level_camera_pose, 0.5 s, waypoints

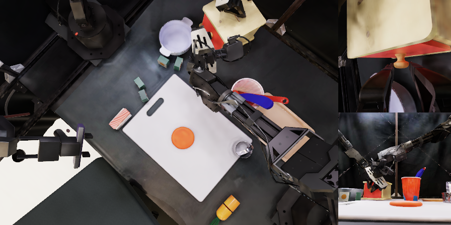R 114 647 336, 24 57 79, 35 71 -61, 23. L 227 585 406, 72 63 -28, 35 1 94, 53. Camera 705, -2 99 13, 100 2 0
R529662334524557579535571439023 L557646351572563472535501594053

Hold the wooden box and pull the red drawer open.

R516662328521557580536572440000 L556649352571565473535501594053
